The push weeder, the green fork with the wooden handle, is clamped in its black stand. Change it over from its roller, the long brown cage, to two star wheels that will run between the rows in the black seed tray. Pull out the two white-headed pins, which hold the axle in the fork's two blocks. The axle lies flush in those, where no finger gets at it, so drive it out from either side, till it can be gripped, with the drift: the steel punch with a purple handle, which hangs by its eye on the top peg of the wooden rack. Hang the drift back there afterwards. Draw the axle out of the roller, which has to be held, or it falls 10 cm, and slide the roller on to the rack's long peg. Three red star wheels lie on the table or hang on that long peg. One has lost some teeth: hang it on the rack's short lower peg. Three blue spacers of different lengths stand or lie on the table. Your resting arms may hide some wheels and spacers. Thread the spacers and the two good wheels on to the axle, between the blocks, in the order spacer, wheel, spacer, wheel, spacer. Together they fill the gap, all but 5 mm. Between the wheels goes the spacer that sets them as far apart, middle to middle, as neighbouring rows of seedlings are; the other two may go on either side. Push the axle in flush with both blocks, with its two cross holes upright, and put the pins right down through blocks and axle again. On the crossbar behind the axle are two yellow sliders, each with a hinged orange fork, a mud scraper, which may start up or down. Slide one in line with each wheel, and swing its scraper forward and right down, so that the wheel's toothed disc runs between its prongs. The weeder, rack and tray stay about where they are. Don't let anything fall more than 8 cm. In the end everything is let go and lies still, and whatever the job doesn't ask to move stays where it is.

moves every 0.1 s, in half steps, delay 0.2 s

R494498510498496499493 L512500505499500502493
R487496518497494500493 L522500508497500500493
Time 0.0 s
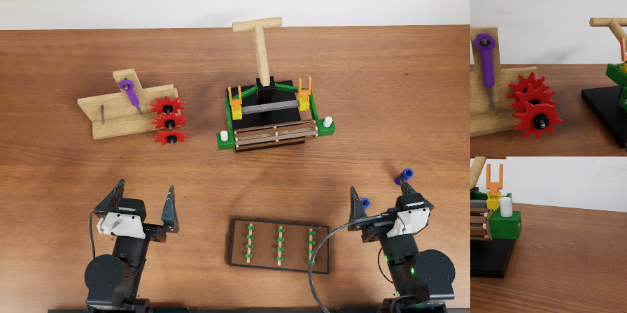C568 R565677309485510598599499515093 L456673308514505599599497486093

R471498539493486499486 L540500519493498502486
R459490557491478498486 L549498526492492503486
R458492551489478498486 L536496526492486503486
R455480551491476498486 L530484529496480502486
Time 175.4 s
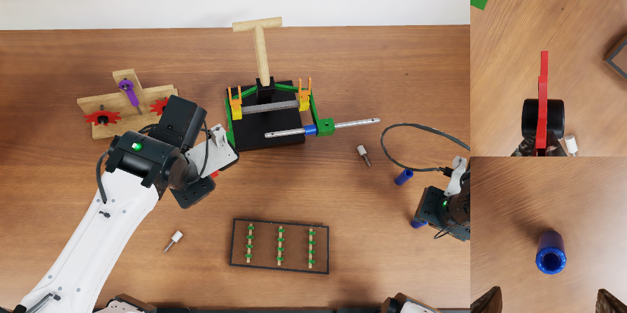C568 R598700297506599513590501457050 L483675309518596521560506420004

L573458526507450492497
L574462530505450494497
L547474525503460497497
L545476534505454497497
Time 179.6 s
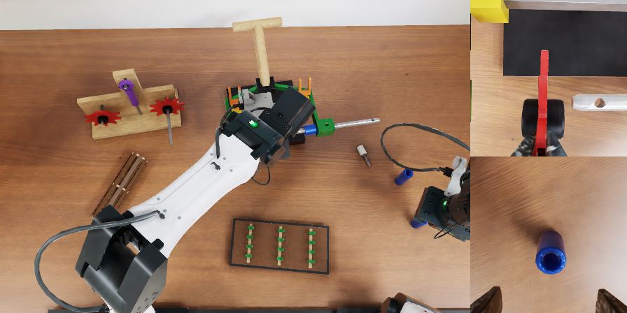C568 R598700297506599513590501457050 L509684334498589545599496512004

L499500513505496504497
L501500514505496504497
L501500511503496505497
L501500511503496505497
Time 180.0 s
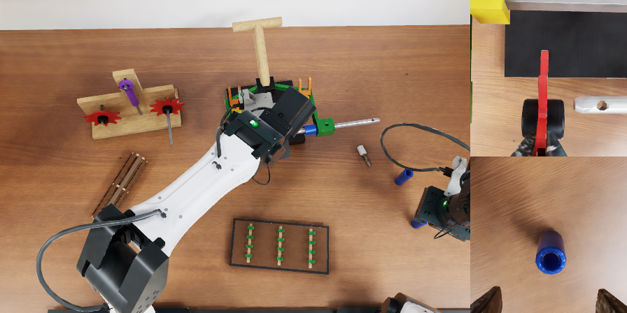C568 R598700297506599513590501457050 L508684334497589546599497512004

L501500511505496504497
L501502511505496504497
L501502511503496505497
L499502513503496505497
L499502513505496504497
L501502511505496504497
L501502511503496505497
L501502511503496505497
L499502513505496504497
L499502510505496504497
L499502510503496505497
L499502510503496505497
L499502510505496504497
L499502510505496504497
L499502510503496505497
L499502510503496505497
L498502511505496504497
L498502511505496504497
L499502510503496505497
L499502510503496505497
L499502510505496504497
L499502510505496504497
L499502510503496505497
L499502510503496505497
L499502510505496504497
L499502510505496504497
L499502510503496505497
L499502510503496505497
L499502510505496504497
L498502511505496504497
L498502511503496505497
L499502510503496505497
L499502510505496504497
L499502510505496504497
L502502513503496505497
L504500514505494507497
L504500514506494505497
L502500513506494505497
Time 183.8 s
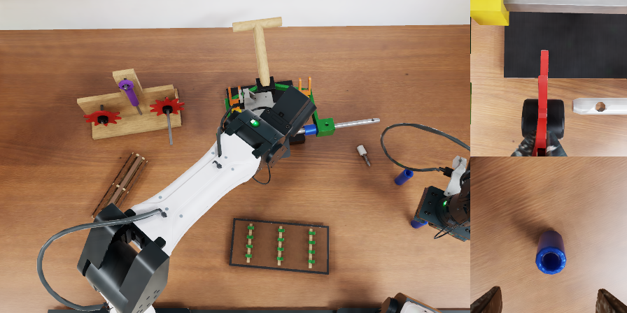C568 R598700297506599513590501457050 L509684334497589546599497512004

L502500510503496505497
L503500508505496504497
L505502510505496504497
L503502508505496504497
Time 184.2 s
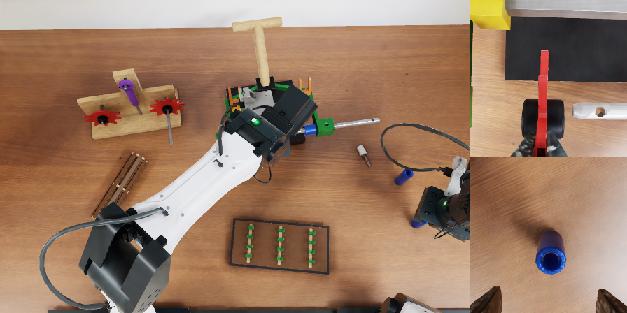C568 R598700297506599513590501457050 L508684335496589546599497513004

L503502508503496505497
L503502508503496505497
L505502510505498504497
L505502510505498504497
L503502508503498505497
L503502508505498504497
L505502510505498504497
L508502512503498505497
L511502518503498505497
L511502518505498504497
L508502512503498505497
L505502510503498505497
L505502510503498505497
L503502508503498505497
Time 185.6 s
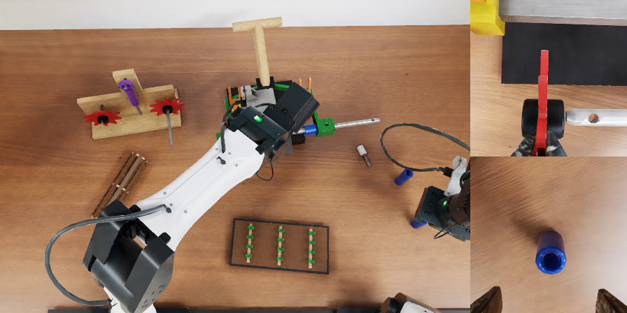C568 R598700297506599513590501457050 L509684336496589546599497514004

L503502508503498505497
L503502508503498505497
L503502508503498505497
L503502508503498505497
L503502505
L503502503
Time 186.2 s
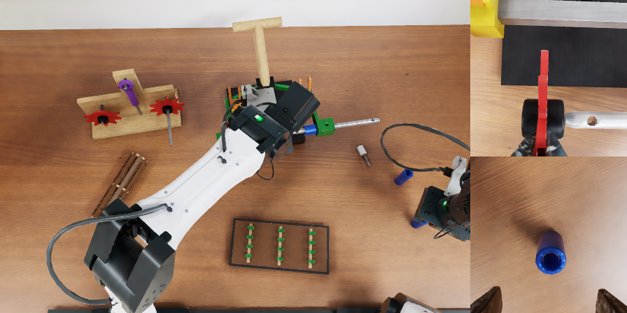C568 R598700297506599513590501457050 L509684337496588547599498514004

hold
hold
hold
hold
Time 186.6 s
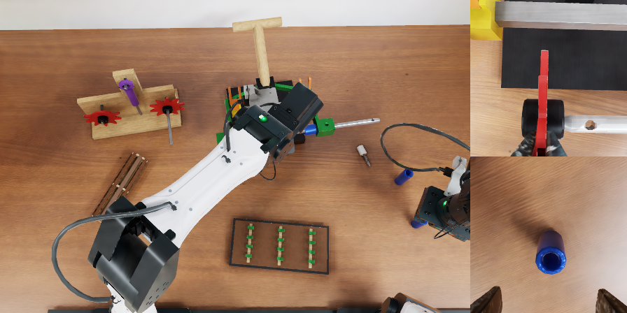C568 R598700297506599513590501457050 L510684337494588547599499514004

hold
hold
L500498497
L500496494499502502497
L501496496
L501496498
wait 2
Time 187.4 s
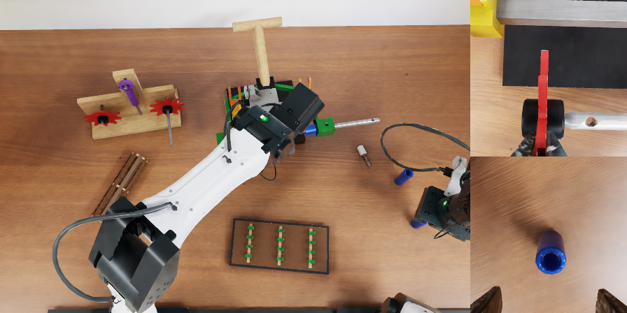C568 R598700297506599513590501457050 L510684336493588547599500514004

hold
L503498500
L506498500
L510498501
L511500502
L514502502
L517500504
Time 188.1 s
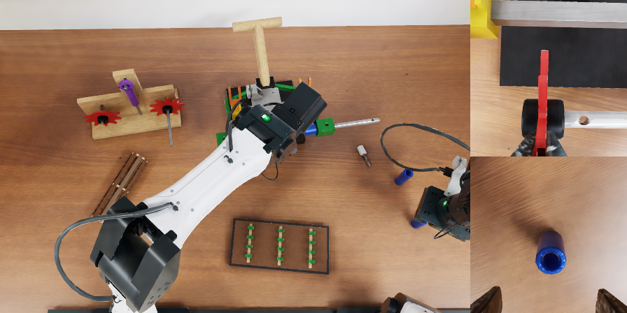C568 R598700297506599513590501457050 L511684336494588547599500513004

L523500504
L524500505
L537500506
L546498508
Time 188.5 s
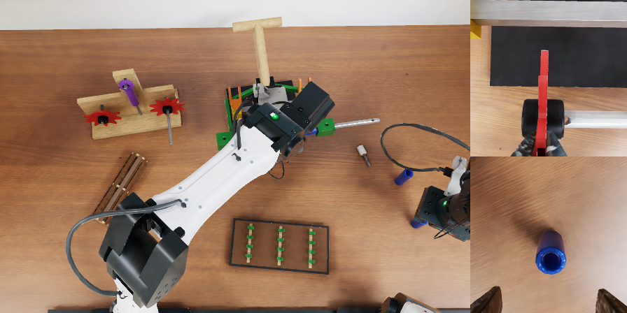C568 R598700297506599513590501457050 L514684337494588547599500513004

L536498507
L532500506
L529498507
L530498508
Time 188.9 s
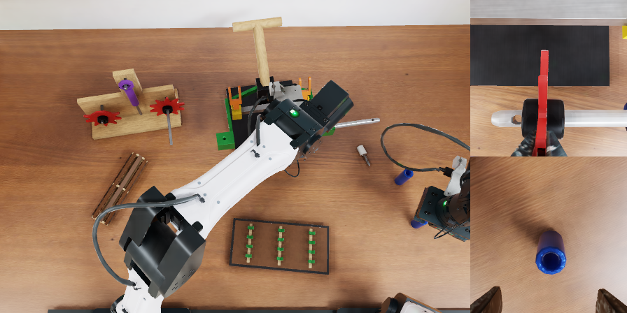C568 R598700297506599513590501457050 L521684338494588547599501512004

L523500504
L517500504
L514500505
L517500504
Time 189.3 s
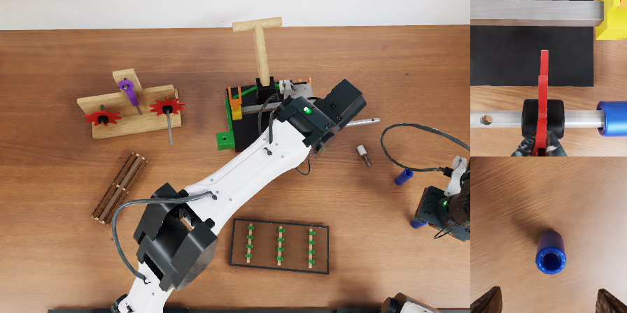C568 R598700297506599513590501457050 L525684339494588547599500513004

L519500503
L519500503
L517500504
L512500505
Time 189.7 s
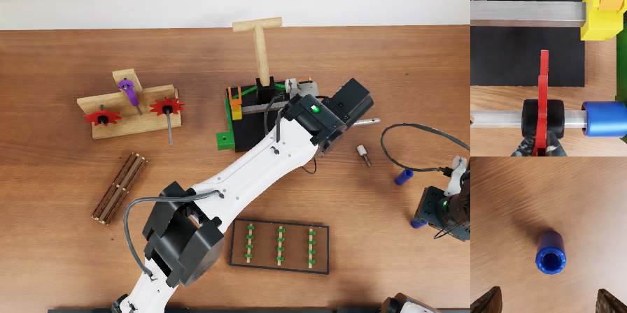C568 R598700297506599513590501457050 L529683339494588547599500513004

L506500502
hold
hold
hold
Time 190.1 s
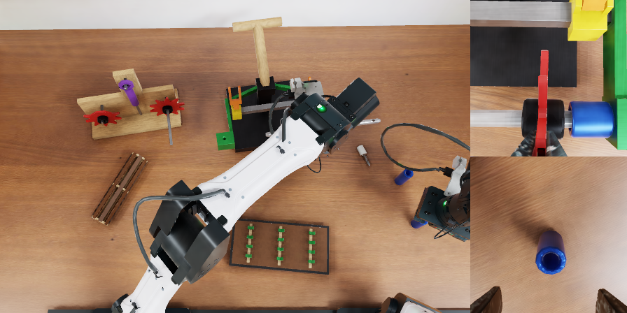C568 R598700297506599513590501457050 L530684339494588547599500513004

L499500502500498500532
L499500502500498500532
L499502502500498500520
L500506500
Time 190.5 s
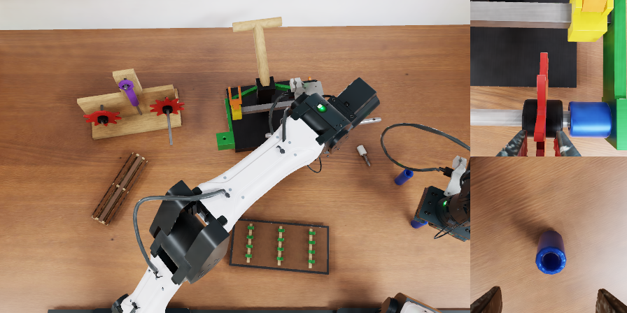C568 R598700297506599513590501457050 L530683340494588547599500514024

L498506499
L498506499
R500508500 L500500494
R502516501 L501494490
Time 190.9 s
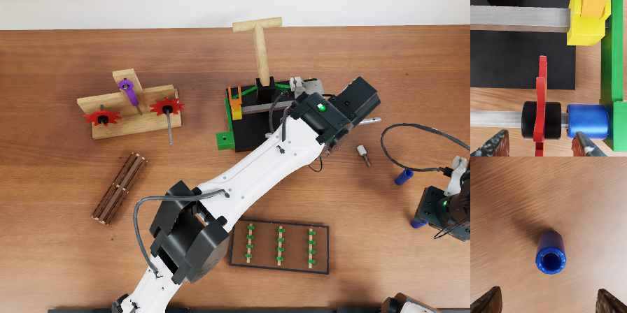C568 R598700297506599513590501457050 L530683340494588548599499514034

R502534501 L503478484
R501550498 L504466480
R500556494495500503500 L504454477500504497514
R500556494493500505500 L501450474503508497514
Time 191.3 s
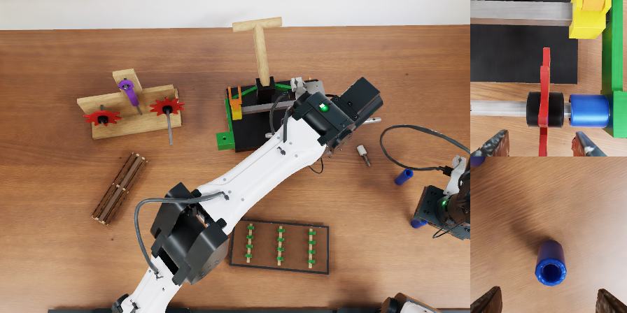C568 R598703299507599516590501457050 L530679337493588547599501514034

R500542494495500503500 L494454476504520495507
R498532493 L488448477508530494500
R498520493 L477446475511542494500
R497514495 L471454472510552495500
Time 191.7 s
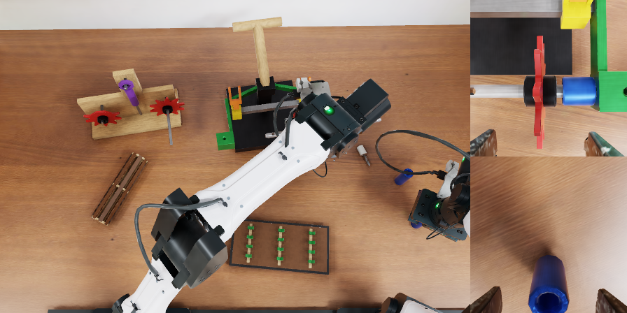C568 R599709299506599514590501456050 L531676335495588548600500510048

R497512495 L468468472506556500500
R497512495 L466478475503556503500
R497512495 L464482477503558503500
R497512495 L467482474504560501500
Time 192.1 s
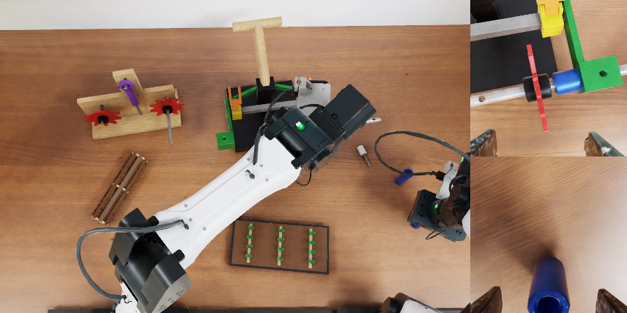C568 R599709299506599514590501456050 L530669333510583555599496488048

R497512495 L471480472506564500500
R497512495 L472478471507564498500
R498508496 L474480469507566498500
R500504497 L475480468508566499500
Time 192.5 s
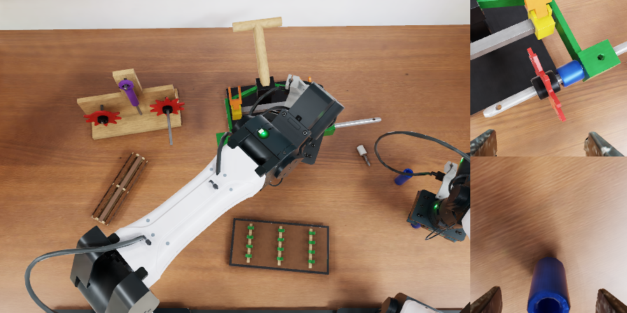C568 R598710299506599513590501456050 L524665332526580555592497461048

L481482467508566497500
L482482466508564497500
L483482464510566495500
L485480463511566494500
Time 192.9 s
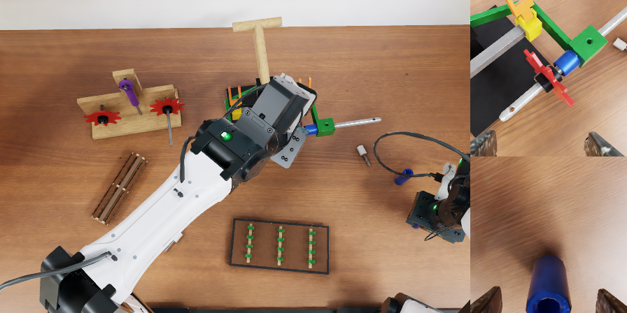C568 R598711298505599513590501456050 L521663330538578550581499441048

L485478463512568492500
L486476461512568492500
L486478458512568492500
L487478457511566491500
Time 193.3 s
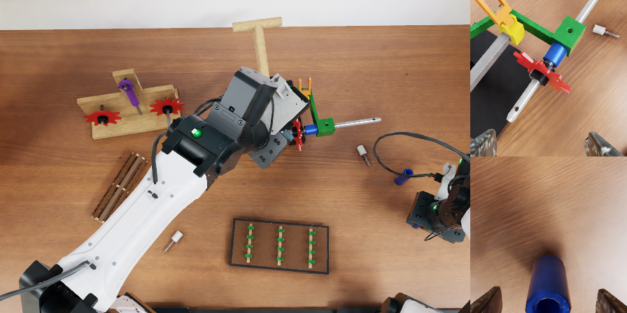C568 R598711298505599513590501457050 L517659329552575541560503420048

L486472458513568488500
L487462460515568486500
L491452465519570485500
L495448469521570482500
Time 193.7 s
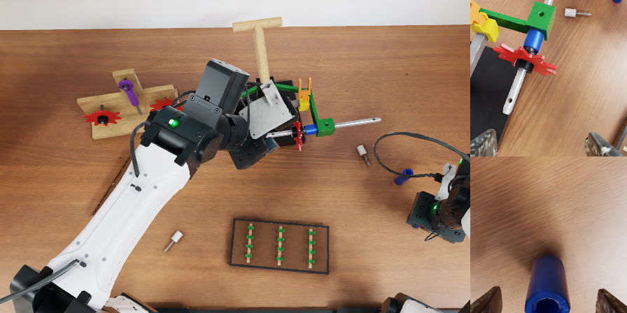C568 R598711298505599513590501457050 L513660325559576528539503408048

L501460474520566480500
L504474477519564482500
L513482482516552482500
L519488487513538482500
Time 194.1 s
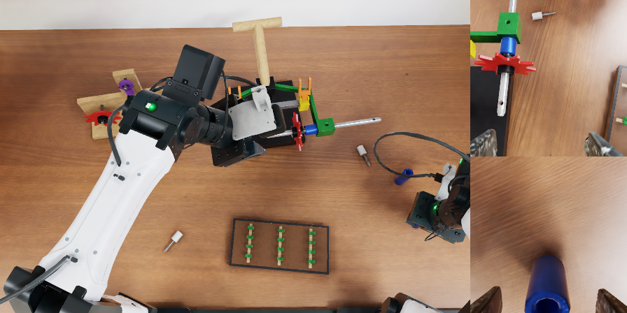C568 R598711298505599513590501457050 L510655322567573514512507401048

L520492489509528484500
L520494489505520486500
L522496490502516486500
L521496491502512486500
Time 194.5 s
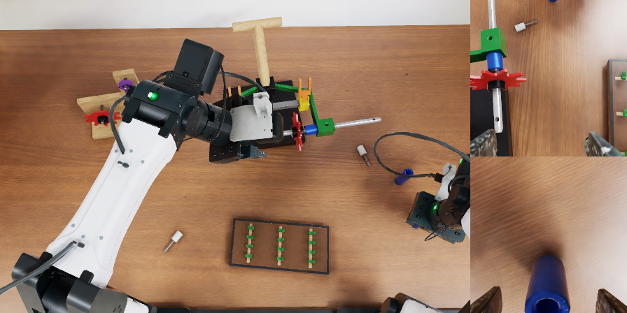C568 R598711298505599513590501457050 L511656321570571506497512401048

L518496489501510487500
L516498485496510489500
L513500482495510490500
L512500484495508490500
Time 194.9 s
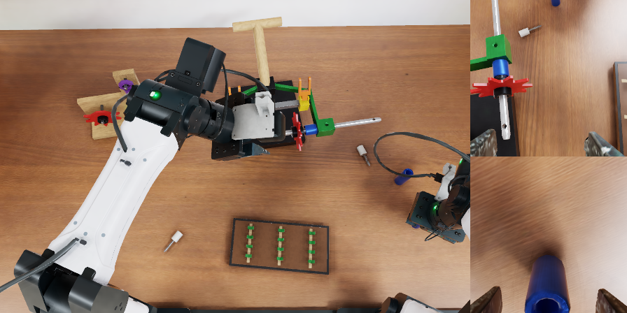C568 R598711298505599513590501457050 L512655322571570507495515401048

L512500484495508490500
L510500482495508490500
L509500484495508490500
L509500484495508490500
L509500484495508490500
L509500484495508490500
L509500484495508490500
L507502485495508490500
L505502488497506492500
L504500493498504496500
